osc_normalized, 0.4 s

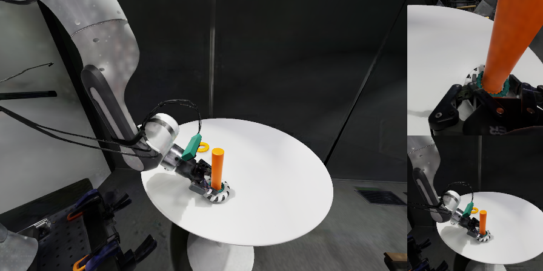R 537 -194 37, 47 -69 -55, -81 -58 3, 65. Camera 251 -420 454, 60 63 -49, 72 -70 -1

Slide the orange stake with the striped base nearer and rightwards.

[-0.041, -0.040, -0.002, -0.001, 0.000, -0.005, 0.43]
